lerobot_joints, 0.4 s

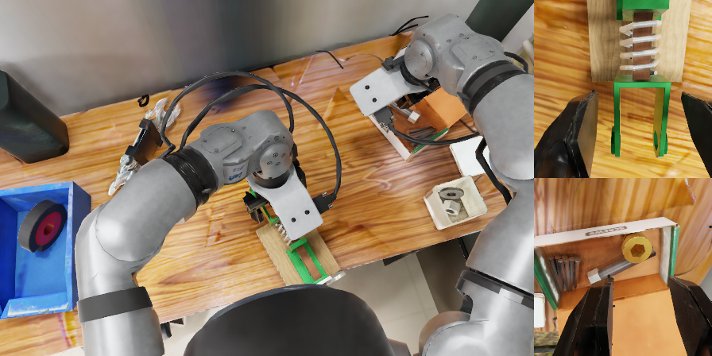R joints -105 -62 127 36 33 -13 51, 363 -268 93, 21 -4 -98, 95 23 19, 38. L joints -106 18 -104 28 -25 -19 -70, 239 -46 62, -24 -6 -97, -25 97 0, 58. Camera 87 15 698, 30 -8 -95, -27 -96 0
{"right_j1.pos": -104.9, "right_j2.pos": -62.4, "right_j3.pos": 127.1, "right_j4.pos": 35.9, "right_j5.pos": 32.8, "right_j6.pos": -12.6, "right_j7.pos": 51.0, "right_grip.pos": 48, "left_j1.pos": -105.6, "left_j2.pos": 17.5, "left_j3.pos": -104.3, "left_j4.pos": 27.8, "left_j5.pos": -24.9, "left_j6.pos": -18.9, "left_j7.pos": -70.2, "left_grip.pos": 73}

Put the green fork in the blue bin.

{"right_j1.pos": -104.9, "right_j2.pos": -62.4, "right_j3.pos": 127.1, "right_j4.pos": 35.9, "right_j5.pos": 32.8, "right_j6.pos": -12.6, "right_j7.pos": 51.0, "right_grip.pos": 47, "left_j1.pos": -104.2, "left_j2.pos": 17.1, "left_j3.pos": -105.3, "left_j4.pos": 27.4, "left_j5.pos": -23.5, "left_j6.pos": -18.5, "left_j7.pos": -68.4, "left_grip.pos": 75}
